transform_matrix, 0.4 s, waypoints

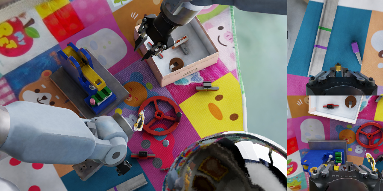R 479 -92 236, 11 41 -90, -95 -21 -21, 29. L 282 55 31, 2 -7 -100, 96 27 0, 15. Camera 33 93 1113, 35 -15 -92, -40 -92 0
right matrix: 0.277 -0.955 0.108 0.479 -0.886 -0.210 0.414 -0.092 -0.373 -0.211 -0.904 0.236; gripper: 0.029
left matrix: -0.270 0.963 0.017 0.282 0.960 0.271 -0.072 0.055 -0.074 -0.003 -0.997 0.031; gripper: 0.015

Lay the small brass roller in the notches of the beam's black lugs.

right matrix: 0.277 -0.955 0.108 0.479 -0.885 -0.210 0.415 -0.092 -0.373 -0.211 -0.903 0.236
left matrix: -0.289 0.957 0.020 0.386 0.954 0.290 -0.071 0.053 -0.074 -0.002 -0.997 0.159; gripper: 0.000
